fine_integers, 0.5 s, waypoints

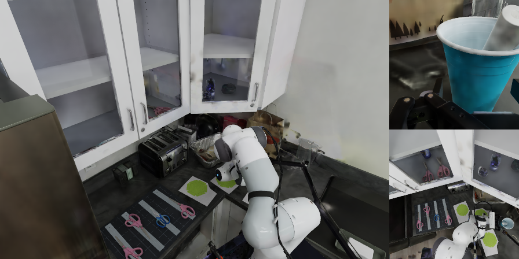R 485 -494 52, -4 -96 -29, -100 4 0, 88. Camera -211 460 1067, 71 -46 -54, -55 -84 0
48545,-49382,5200,13852,-14493,10266,8759

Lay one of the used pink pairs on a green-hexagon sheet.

49383,-33107,7404,13422,-16379,9566,8740
